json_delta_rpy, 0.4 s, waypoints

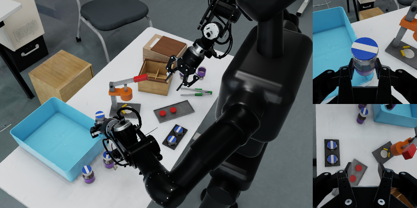R 313 -24 223, 34 44 -83, 94 -12 33, 56. L 488 231 137, 72 -34 -61, -44 -90 -1, 42. Camera -55 756 1068, 33 -58 -75, -86 -50 1

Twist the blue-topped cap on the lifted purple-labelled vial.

{"right": {"position": {"x": 0.4, "y": -0.2, "z": -0.1}, "rotation": {"roll": 0.0, "pitch": 0.0, "yaw": -0.1}, "grip": 0.64}, "left": {"position": {"x": 53.9, "y": 64.0, "z": -33.3}, "rotation": {"roll": 2.0, "pitch": 10.6, "yaw": 12.7}, "grip": 0.00}}
